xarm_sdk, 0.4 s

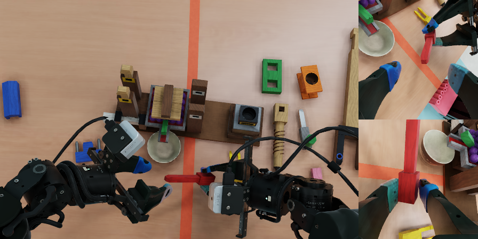R 200 -39 49, 27 78 -56, 91 -3 40, 19. L 187 46 108, 21 -74 -64, -68 -58 45, 54. Camera 44 4 914, 29 1 -96, 3 -100 0
right.set_servo_cartesian([200.1, -38.9, 49.4, 144.2, -46.4, 115.8])
right.set_gripper_position(173)
left.set_servo_cartesian([186.7, 46.1, 108.2, 144.6, -38.7, -25.9])
left.set_gripper_position(498)

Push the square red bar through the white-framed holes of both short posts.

right.set_servo_cartesian([199.0, -35.4, 62.9, 157.1, -49.6, 91.5])
right.set_gripper_position(146)
left.set_servo_cartesian([192.6, 68.9, 111.1, 146.7, -55.2, -27.7])
left.set_gripper_position(497)
